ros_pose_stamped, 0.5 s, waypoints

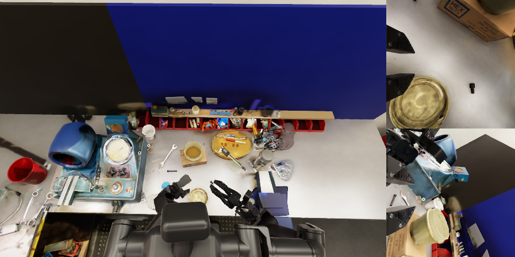R 292 -145 238, 62 78 -10, 69 -60 -41, 34. L 296 22 83, 27 -35 -90, -80 -61 0, 33. Camera 61 -39 1402, 45 2 -89, 2 -100 -1
right_pose: {position: {x: 0.2922, y: -0.1449, z: 0.2376}, orientation: {x: -0.720, y: -0.174, z: -0.532, w: 0.410}}
right_gripper: {position: 0.0340}
left_pose: {position: {x: 0.2958, y: 0.0218, z: 0.0825}, orientation: {x: 0.872, y: -0.433, z: 0.206, w: 0.099}}
left_gripper: {position: 0.0327}

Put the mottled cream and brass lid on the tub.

right_pose: {position: {x: 0.2731, y: -0.1330, z: 0.2450}, orientation: {x: -0.694, y: -0.134, z: -0.551, w: 0.444}}
right_gripper: {position: 0.0344}
left_pose: {position: {x: 0.2896, y: -0.0165, z: 0.0917}, orientation: {x: 0.861, y: -0.447, z: 0.216, w: 0.111}}
left_gripper: {position: 0.0321}
